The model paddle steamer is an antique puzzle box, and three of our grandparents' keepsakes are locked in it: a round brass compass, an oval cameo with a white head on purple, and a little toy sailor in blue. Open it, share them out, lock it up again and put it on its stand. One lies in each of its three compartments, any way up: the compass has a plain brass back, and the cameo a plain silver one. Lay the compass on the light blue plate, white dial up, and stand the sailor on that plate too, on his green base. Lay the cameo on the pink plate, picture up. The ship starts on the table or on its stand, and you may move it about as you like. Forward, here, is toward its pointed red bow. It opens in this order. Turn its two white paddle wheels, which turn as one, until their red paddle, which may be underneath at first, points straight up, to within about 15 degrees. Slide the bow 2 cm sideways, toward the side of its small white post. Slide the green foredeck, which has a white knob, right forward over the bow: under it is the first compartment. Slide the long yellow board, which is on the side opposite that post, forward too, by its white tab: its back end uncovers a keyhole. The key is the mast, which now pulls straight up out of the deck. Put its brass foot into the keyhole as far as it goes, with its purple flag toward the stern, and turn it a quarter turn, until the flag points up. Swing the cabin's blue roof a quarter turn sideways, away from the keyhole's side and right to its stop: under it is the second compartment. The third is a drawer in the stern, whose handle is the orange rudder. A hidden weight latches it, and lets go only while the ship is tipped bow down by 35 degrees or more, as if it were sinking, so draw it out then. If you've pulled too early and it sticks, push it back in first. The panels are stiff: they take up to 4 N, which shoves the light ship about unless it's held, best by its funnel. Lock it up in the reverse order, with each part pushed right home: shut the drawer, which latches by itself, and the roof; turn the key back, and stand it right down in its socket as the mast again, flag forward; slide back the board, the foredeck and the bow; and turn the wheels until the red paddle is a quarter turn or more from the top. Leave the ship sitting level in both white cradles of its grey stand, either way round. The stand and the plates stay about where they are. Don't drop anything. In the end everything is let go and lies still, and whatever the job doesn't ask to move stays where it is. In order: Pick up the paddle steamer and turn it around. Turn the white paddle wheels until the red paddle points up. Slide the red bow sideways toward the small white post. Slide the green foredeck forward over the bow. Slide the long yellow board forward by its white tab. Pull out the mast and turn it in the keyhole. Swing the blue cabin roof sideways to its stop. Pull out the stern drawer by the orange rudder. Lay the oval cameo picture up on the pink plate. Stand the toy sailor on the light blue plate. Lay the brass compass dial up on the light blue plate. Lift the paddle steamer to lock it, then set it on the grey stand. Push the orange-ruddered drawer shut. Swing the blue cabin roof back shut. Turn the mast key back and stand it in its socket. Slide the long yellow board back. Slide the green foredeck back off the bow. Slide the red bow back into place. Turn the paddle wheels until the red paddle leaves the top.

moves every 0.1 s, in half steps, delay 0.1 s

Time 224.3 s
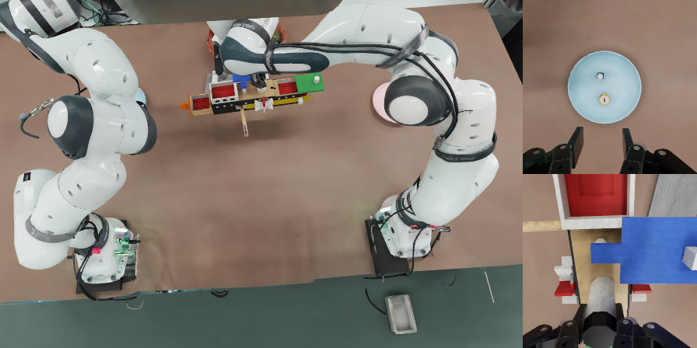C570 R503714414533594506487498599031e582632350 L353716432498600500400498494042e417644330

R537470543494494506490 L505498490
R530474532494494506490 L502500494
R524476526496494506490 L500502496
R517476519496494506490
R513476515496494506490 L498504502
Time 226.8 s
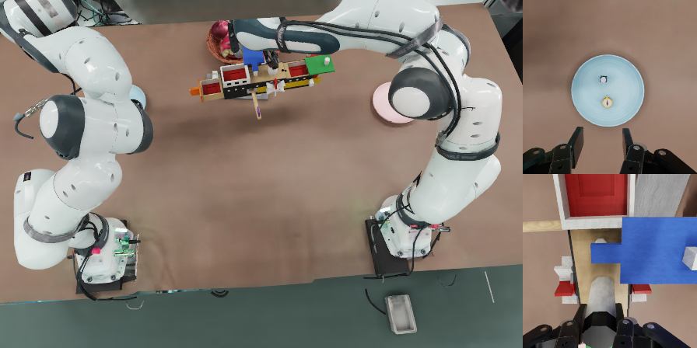C570 R511711425531595505482501598031e585631352 L353716431500600500400500494042e416642329

L504498502
L504498502
L504498502
L504498502e500500500
L506498502500504498500e500498498
L508494503502506498500e500498496
L512492503502510498500e500494494
L514490501504516496500e499492490
L520486502504520494500e499488486
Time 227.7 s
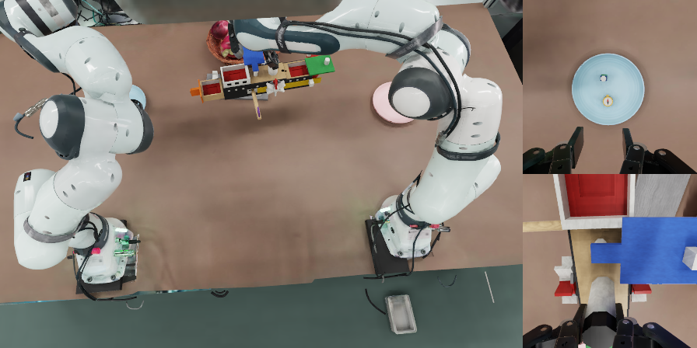C570 R511711426531595505482501598031e586631352 L354715431500600501400500497042e416642329

L524482500507524492500e497484482
L530480500509526491500e498480478
L536476501509530489500e494476473
L538476499511532487500e492470469
L542474497511536485500e489466467
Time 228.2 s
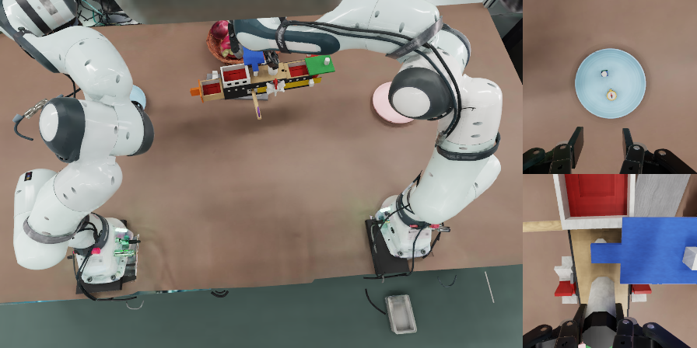C570 R511711426531595505482501598031e586631352 L357711433501600505401500513042e417641327

L544472495511538483500e485462465
L547472492514542481500e483458461
L549472490514544481500e481454458
L551472488516546479500e479452456
L553470488516550479500e476452454
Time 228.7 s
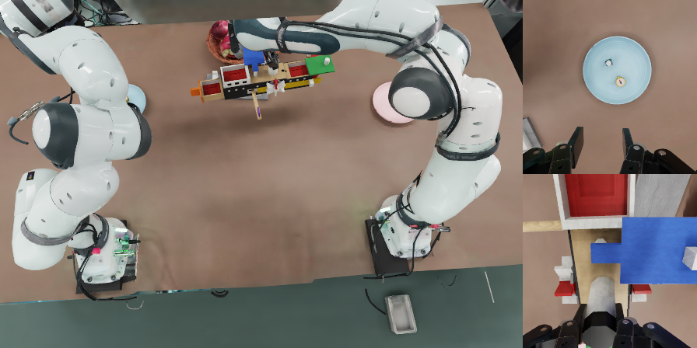C570 R511711426531595505482501598031e586631352 L363705434507599511407503538042e417638322

L553470490518552481500e474452454
L553470490520554481500e472450454
L553470490522556482500e470450453
L553470488524556482500e466450451
L551470488524558482500e464450453
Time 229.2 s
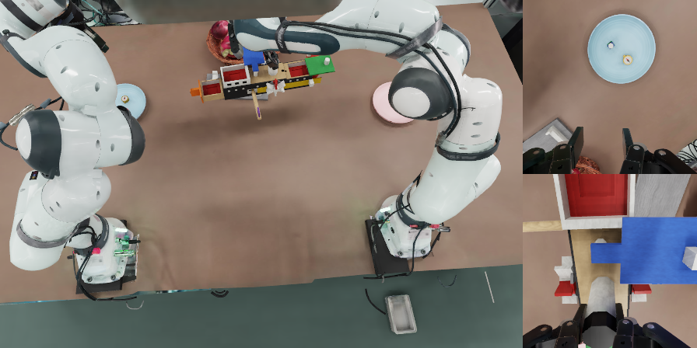C570 R511711425531595505482501598031e585631352 L371697434518597517426502567042e415633316

L551472488525558482500e460450453
L551472490527560482500e455450454
L551474490529562482500e453450454
L551474488529562482500e449450456
L549476486531562482500e447450458
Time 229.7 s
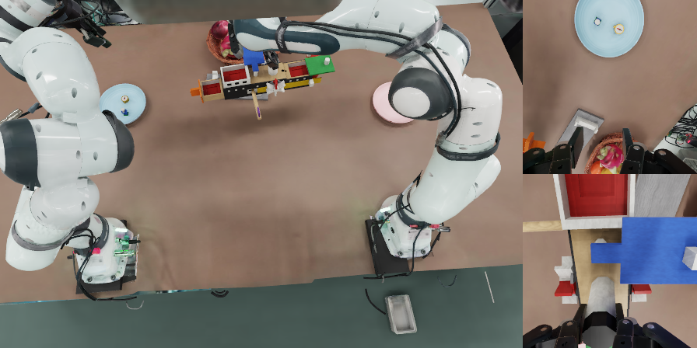C570 R511711425531595505482501598031e585631352 L378690433530592524456491589042e411628309

L549476486533562483500e443450457
L547480486535564483500e441452459
L547482486535564483500e439452463
L545486486537562485500e434454467
L545488488539562485500e432456469
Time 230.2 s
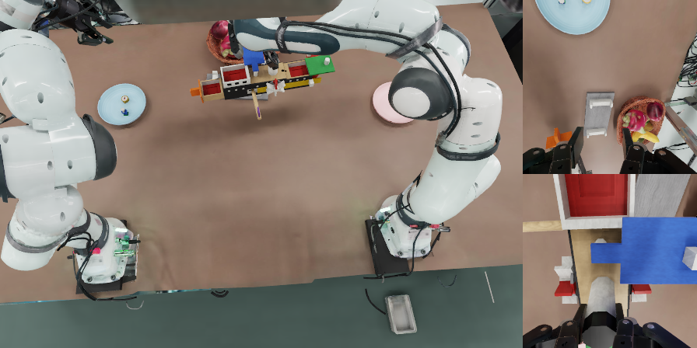C570 R511711425531595505482501598031e585631352 L385683431545585528494471596042e405622303

L545490488539560485500e430458470
L545494488541560485500e428460474
L541498487541558485500e427462480
L541502487543558485500e425462484
L539508487543556485500e425464488
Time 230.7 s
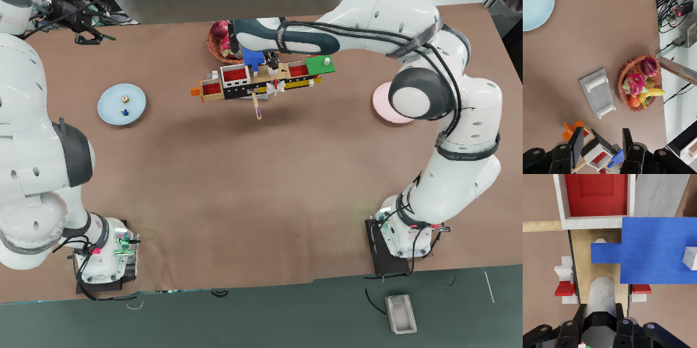C570 R511711425531595505483501598031e585631352 L391678429559575530527446580042e398617298

L539512489545554486500e422466492
L539516489545554486500e422470496
L539520489545552488500e422472500
L537522491545550488500e421474504
L537526493547546488500e423476508
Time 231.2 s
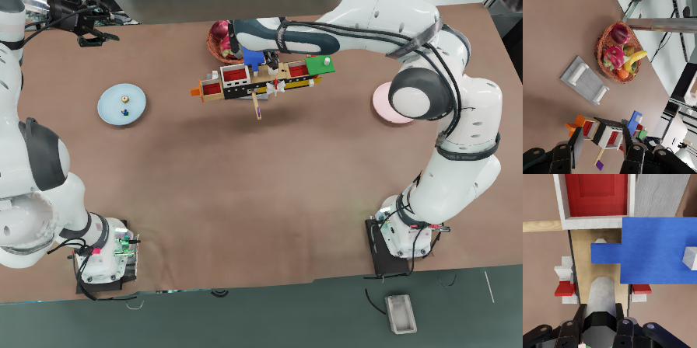C570 R511711425531595505483501598031e585631352 L396676427571564530548425546042e389613296

L537530493547544488500e423478510
L537538491547542488500e425482514
L539542491545542490500e426484520
L539546491545540490500e430486525
L539550493545538490500e432488529
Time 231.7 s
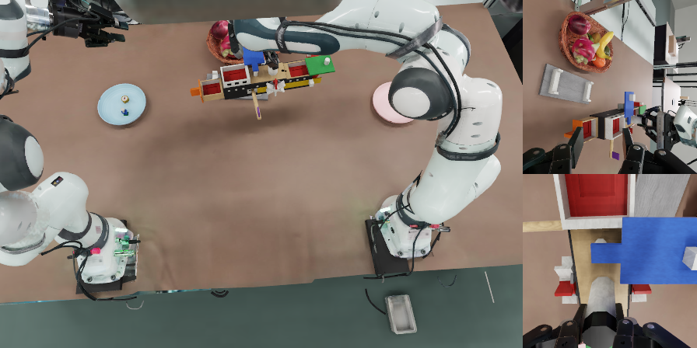C570 R511711425531595505483501598031e585631352 L401677426581552528553415505042e380611296

L539554493545534490500e433490531
L539558493545532492500e435492533
L539562491545530492500e437494535
L541566491543530493500e441498537
L541570489543528493500e445500542
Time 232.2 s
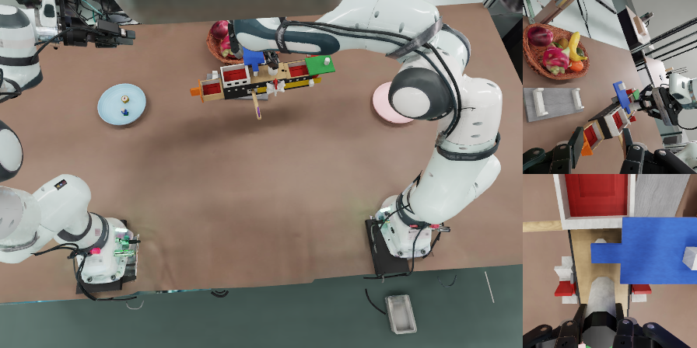C570 R511711426531595505483501598031e585631352 L405682424587542526548419467042e372609299

L541572489541526495500e448502544
L541574487541524495500e450502544
L541576485539522495500e454504547
L541580483537522495500e458506549
L541582483536520497500e462508551
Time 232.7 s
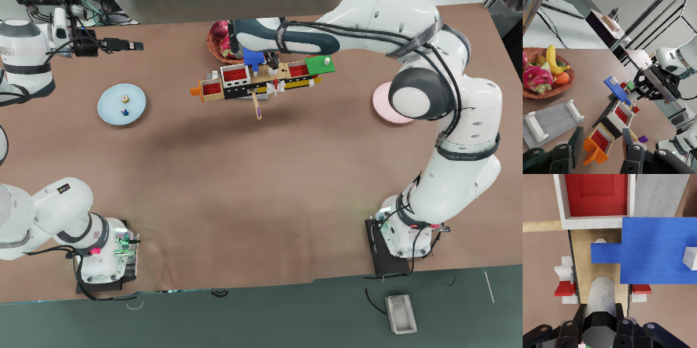C570 R511711426531595505482501598031e585631352 L409689423591533523540434437042e365609303

L542584481534518497500e464508551
L542584481534518499500e468510550
L544586477532516499500e470510550
L542586477530516500500e474512550
L542586475528514500500e476512550
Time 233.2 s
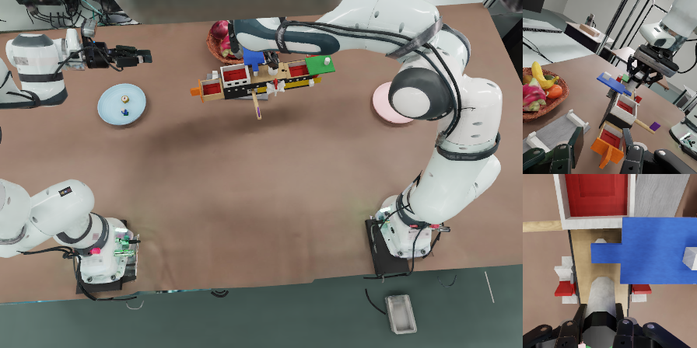C570 R511711426531595505482501598031e585631352 L413698421594528522533453418042e361610309

L540586473528514500500e478514548
L540584471526512500500e480514549
L540584471524512502500e484514547
L541584469522512502500e486514547
L539582469520512504500e488514545
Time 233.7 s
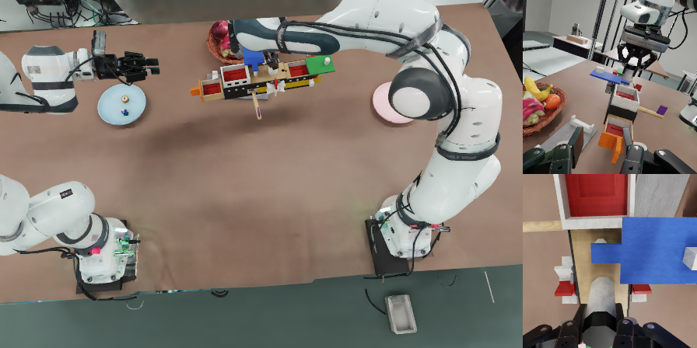C570 R511711426531595505482501598031e585631352 L416707418595525521527473408042e359612314

L539580467518510503500e491516543
L537580467518510503500e493514544
L535578467516508503500e493514542
L535576467514508503500e495514540
L533572466512508503500e497514540
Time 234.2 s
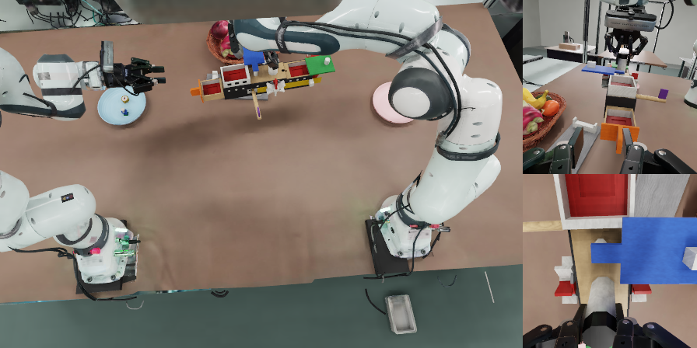C570 R511711426531595505482501598031e585631352 L419714416595523520523489403042e357613318

L533570466510508503500e497514538
L531566466508508503500e497514536
L531564466504506502500e497514532
L529560468502506502500e500512530
L526558470500504502500e500512528
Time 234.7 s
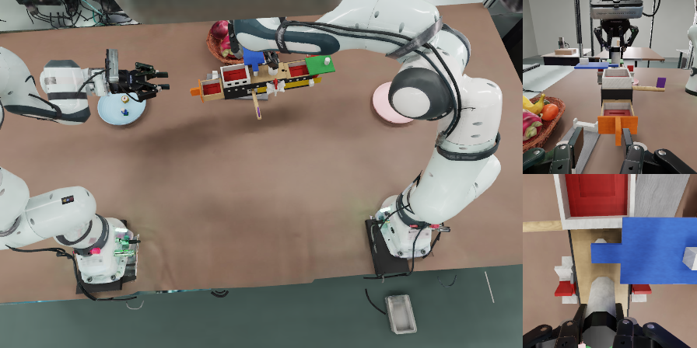C570 R511711426531595505482501598031e585631352 L421718414595523520520499402042e357614321

L526554470500504502500e500510526
L524550472e500510524
L524546472494504502500e500508522
L522544474492504501500
L522544474492504501500
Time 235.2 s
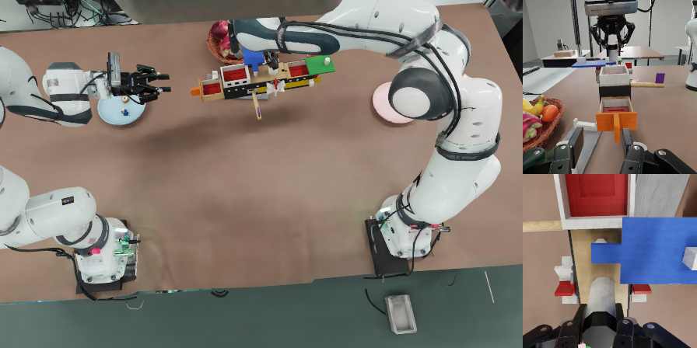C570 R511711426531595505482501598031e585631352 L421720413595522520520502402042e357615322

L522544474492504501500
L520538477494502502500
L513526485
L506512494
hold
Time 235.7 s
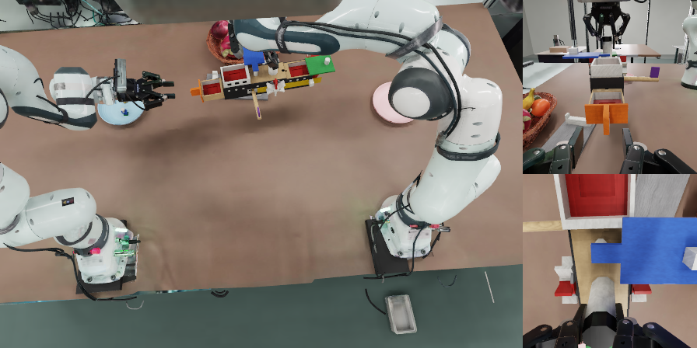C570 R511711426531595505482501598031e585631352 L424726410596524517518498402042e357615324

L498494502
L498494502
L498494502
L498494502
L498494502
L498494500
L498494500
L498494500
L498496500
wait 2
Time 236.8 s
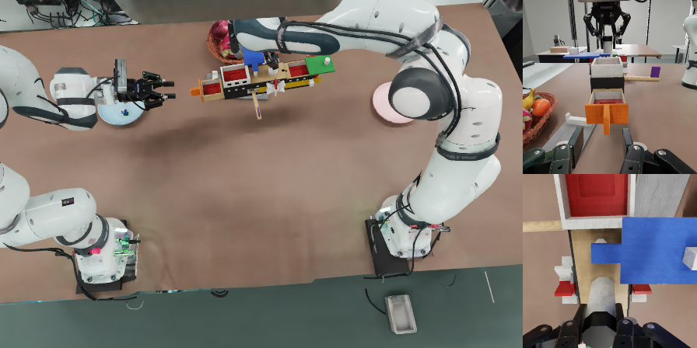C570 R511711426531595505482501598031e585631352 L424725410595524518519499402042e357615324

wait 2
L510504499
L522508502
L550516506
L578526508
L598534510
L605540512
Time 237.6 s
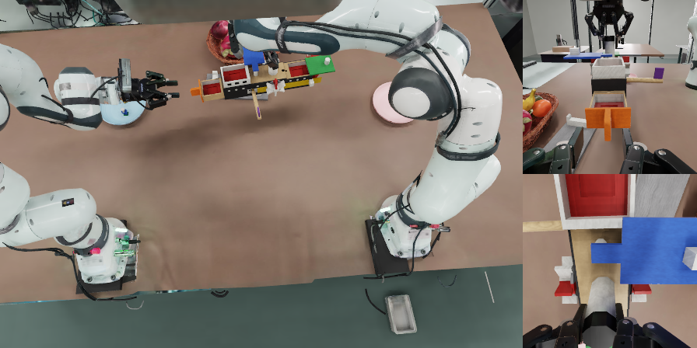C570 R511711426531595505482501598031e585631352 L430726411595524519520499402042e359616325

L599536520
L590532525
L590524529
L592520531
L598516530
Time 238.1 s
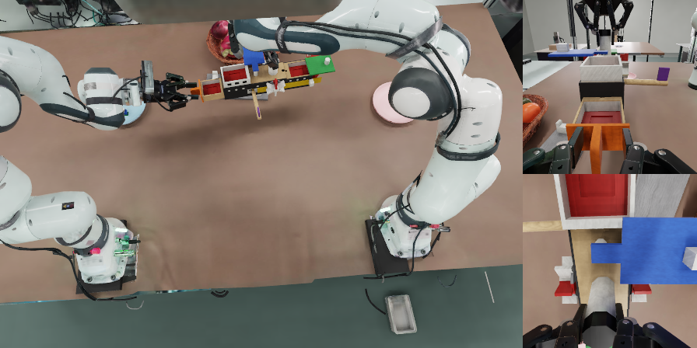C570 R511711426531595505482500598031e585631352 L446729412595525519520499402042e362618330

L602512530
R496500498 L606508530
R494500498 L610508531
R494500498 L596508528
R494500498 L580508524
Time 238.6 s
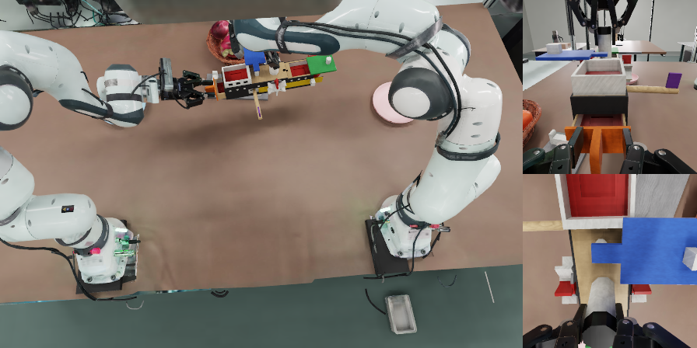C570 R512710426532595505483500598031e585631352 L460730415595526519520499402042e365621334

R494500498 L557508521
R494500498 L539508517
R494500498 L531508514
R494502498 L527506512
R496502498 L507504509
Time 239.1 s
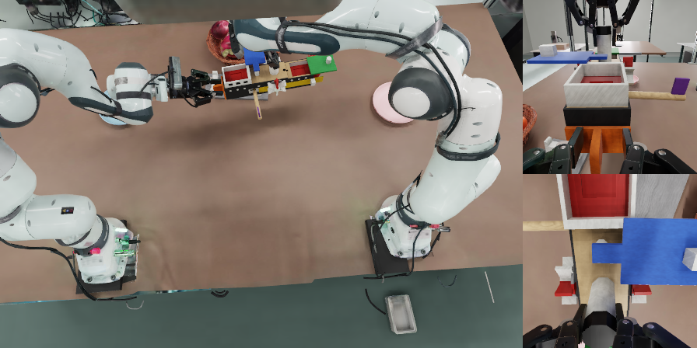C570 R512710426532595505483500598031e585631352 L464731417595525518519499402042e367623337

R496502498 L488498501
R496502498 L458488497500500498520e493488481
R496502496 L428482492500500498520e486478469
R500502496 L419480486500502498520
R506502498 L436460499500504500508
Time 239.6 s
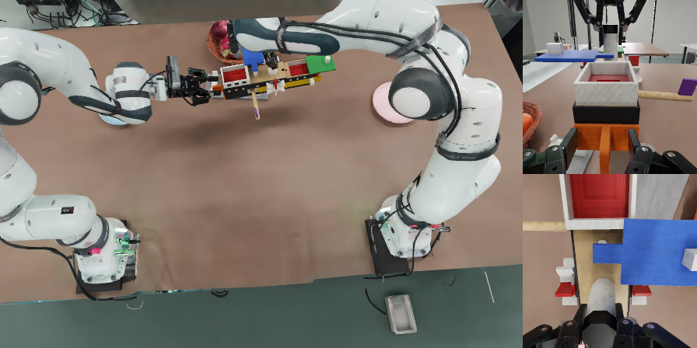C570 R510710425530595505482500598031e585631352 L459731420595524521522499402062e366623338

R510502503 L461444511500508502500
R510500503 L501422538498510504500
R510500505 L529410562494510506500
R508498505 L548406582493510508500
R508498503 L559410591493508509500
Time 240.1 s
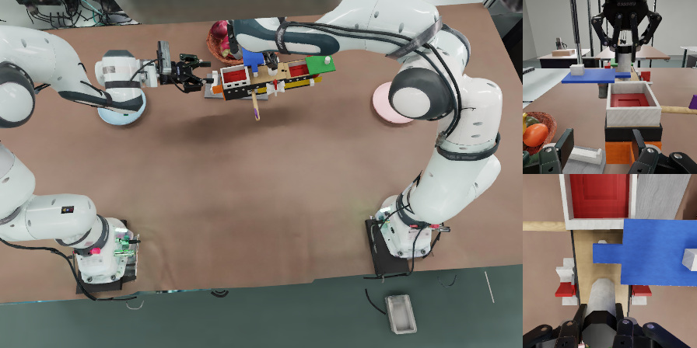C570 R511711425531595505482500598031e585631352 L459718429595524519519500402062e366622335

R504498500 L566434579493508509500
L565462563493506508500
L558488549493506508500
L549504540494506506500
L534510531494504506500
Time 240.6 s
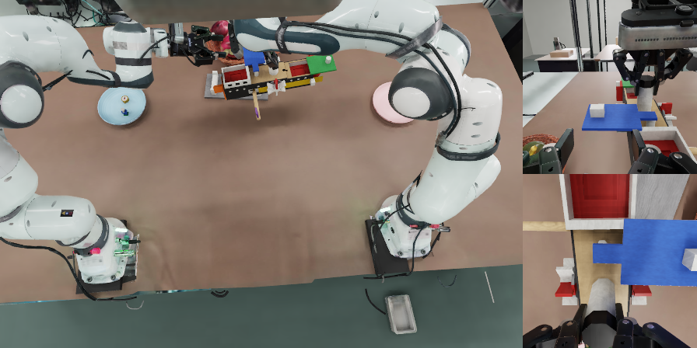C570 R511711426531595505483500598031e585631352 L471706441595526517517501402062e369624338

L528510524494504506500
L523512518494504506500
L521510512494504506500
L519510510496504506500
L517512507496504506500
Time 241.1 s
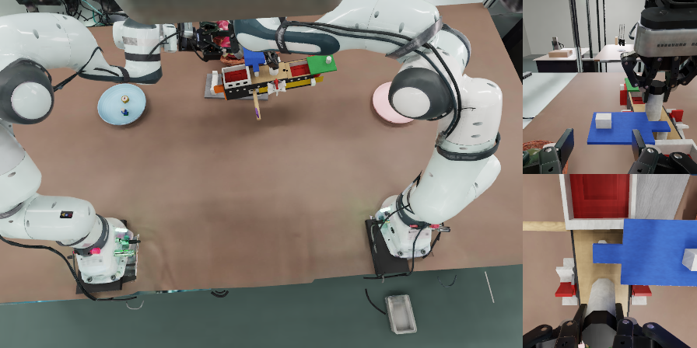C570 R511711426531595505483501598031e586631352 L476705444595526517517500401062e371627342

L517512507496502506500
L515512507494502506500
L514512505494502506500
L508512505494504506500
L502512504494504506500
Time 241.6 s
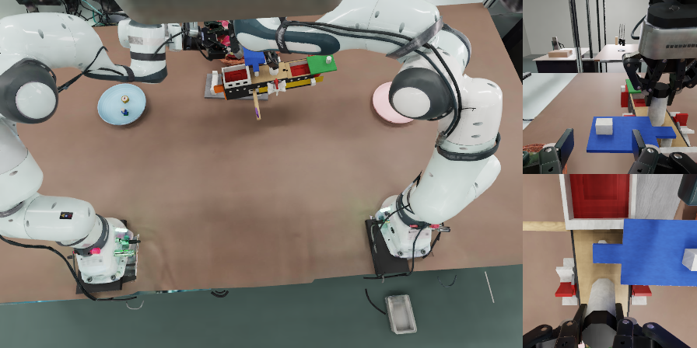C570 R511711425531595505483500598031e586631352 L480705445595526517517500401062e372628343

L498512502496504506500
L496512502496502506500
L496512500496502506500
L496510502496502506500
L498506502
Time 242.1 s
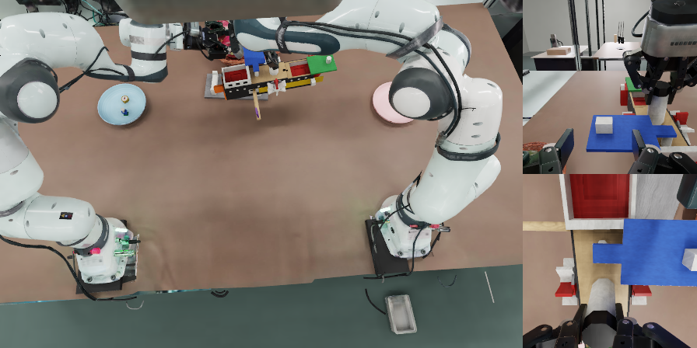C570 R511711425531595505483500598031e586631352 L479706445595528515516499401062e373628343

hold
hold
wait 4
L508502499
L514504501500500498500
L534508503502502496500
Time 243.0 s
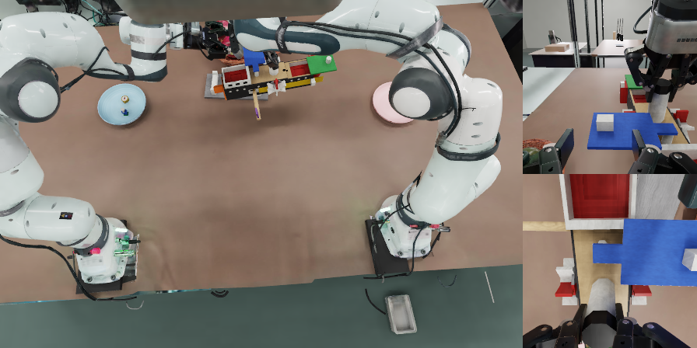C570 R511711425531595505483501598031e586631352 L480707445594529515516498401062e373629344

L552512508503502492500
L563516511503502490500
L571520516505502490500
L559516517505500490500
L547510518507498491500
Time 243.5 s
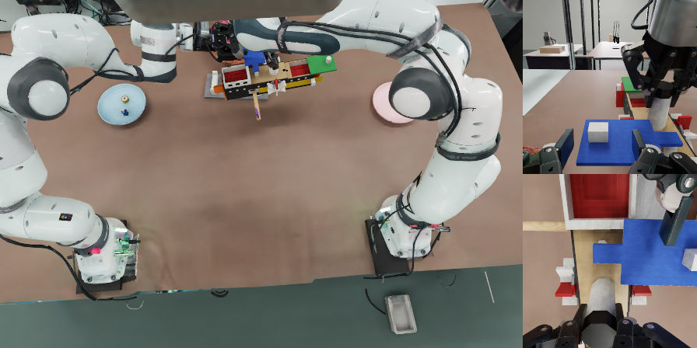C570 R511711425531595505483501598030e586631352 L489710445596527512513497401062e376633348

L527502516507498492500
L515496513509498493500
L507492511506496494500
L504492506506496494500
L504492504506498494500
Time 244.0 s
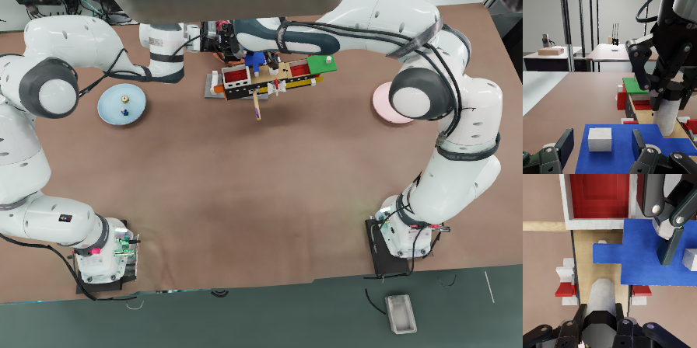C570 R511711425531595505483501598031e586631352 L492712447596526512513497401062e377636351

L504492504506498494500
L504494502506498496460
L502496502504498496460
L502498500502498498460
L500500500500500500460
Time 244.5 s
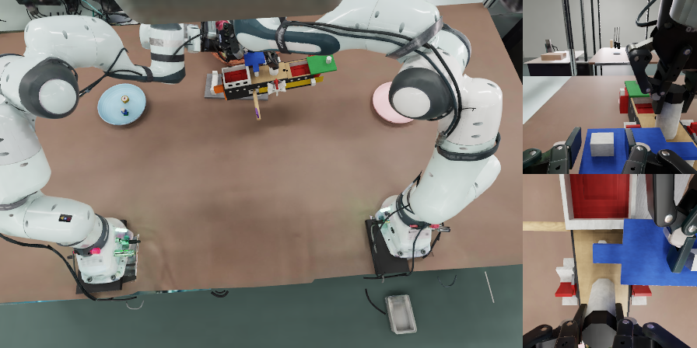C570 R511711425531595505483501598031e586631352 L493710447596523514514500401032e377637351

L498502498500500500468
L498502498500500500476
L498502498500500500476
L498502498500500500476
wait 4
R500500498502508502490
R500500494502514502490
R501500484502530502490
R500500476504546502490
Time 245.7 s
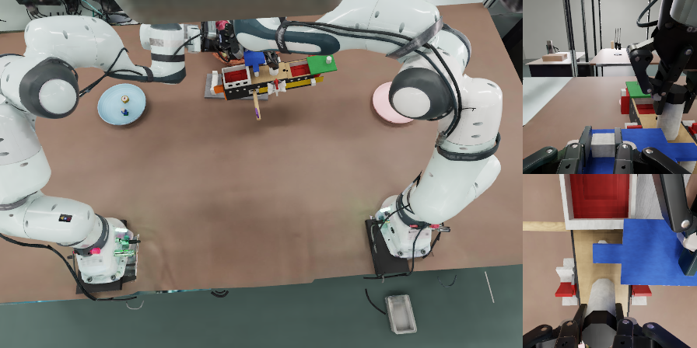C570 R511711425531595504485500599031e585631352 L493710448596523514514500401024e377637351

R499500468504556500490
R499498466504562500490
R495498465504564500490
R493498467506564500490
R488498469506564500490
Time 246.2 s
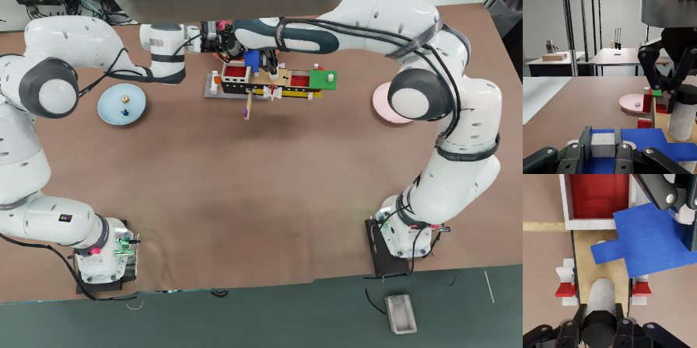C570 R511711419531595496518499598031e585631352 L493711447596523514514500401024e377637351

R486498469506564500490
R484498469504564500490
R482498471504566500490
R478498472504566500490
R476500474504566500490
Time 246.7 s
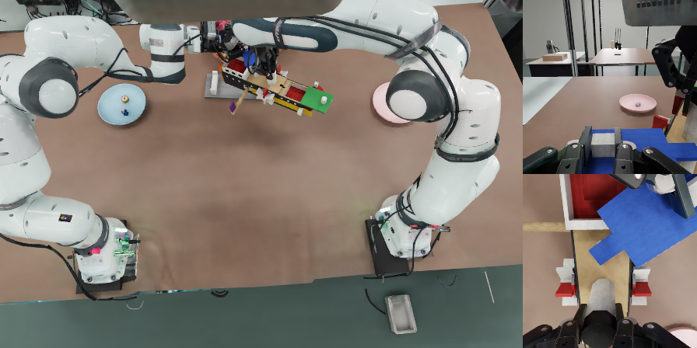C570 R508711413527595487552497585031e584631351 L492711448596523514514500401024e377637351

R474500476506564500490
R474500478506564500490
R471500482506564500490
R469500484506566500490
R465502487506566502490
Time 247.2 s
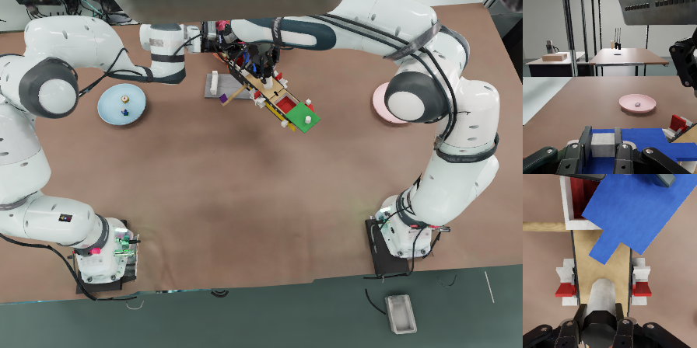C570 R505711409522595480579495561031e584631351 L493711447596523514514500401024e377637351

R465502489506566502490
R464502493506566502490
R466502495506562502490
R472504500506550502490
R474504504506544502490
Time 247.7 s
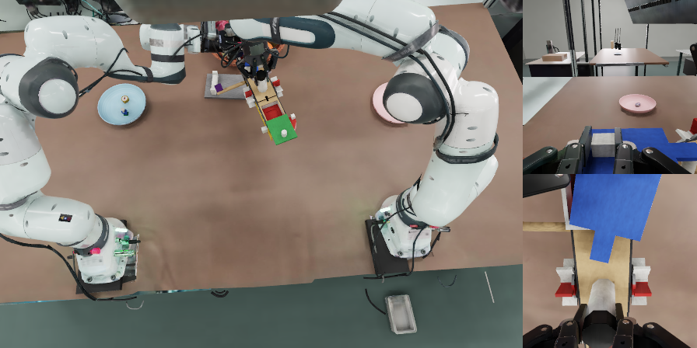C570 R499711406515596475595494532031e583631351 L493711447596523514514500401024e377637351

R476504504506544502490
R473506506506546502490
R479506506506536502490
R481506507506532502490
R483506509506532502490
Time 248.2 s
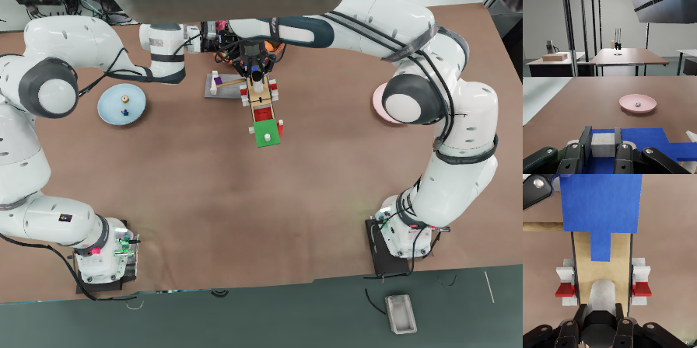C570 R496711406510596474599493514030e583631350 L492711448596523514514500401024e377637351

R485506509506526502490
R489506509506520502490
R493506509504518502490
R493504509504518502490
R493504509504518502490
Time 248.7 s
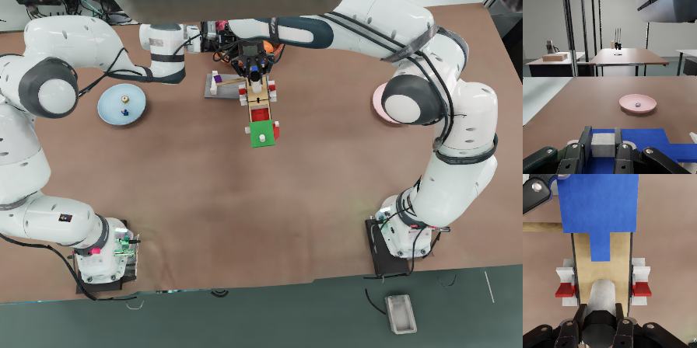C570 R495711405510596475599493510031e583631350 L492711447596523514514500401024e377637351

R493504509504518502490
R497504510504516502490
R503504510504512500490
R507502511502506500490
R511500511
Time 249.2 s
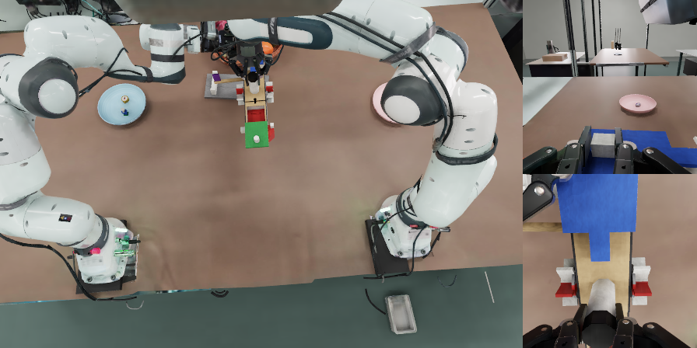C570 R493712405507597475600494504031e582631350 L492711447596523514514500401025e377637351

R513500511
R513500511
R515500511502498500490 L502500498498500500518
R519500512502492498490 L502500498498500500518
R523500512502486498490 L502500498498500500518
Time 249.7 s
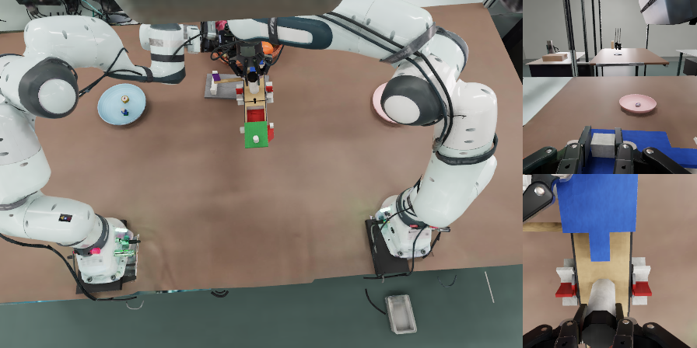C570 R493712406506597475600494504031e582631350 L493711447596523514514500401030e377637351

R527500508500480498490 L500500500500500500512
R526500500500480498490 L496498504
R524498500500480498490 L496498504
R522498498500482498490 L478488500
R522498498500484496490 L458480497
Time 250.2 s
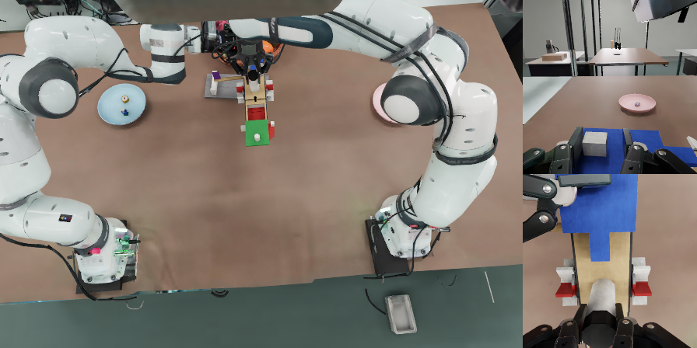C570 R493712407506597476600495505031e583631350 L493711447596523514514500401043e377636350

R522498498500484496490 L435470491500500500512
R522498496500486496490 L417462487500500500512
R522498496500488496490 L402468474499502508512
R521498494498492496490 L395478462497502514500
R517498493498496496490 L417488461497502514500
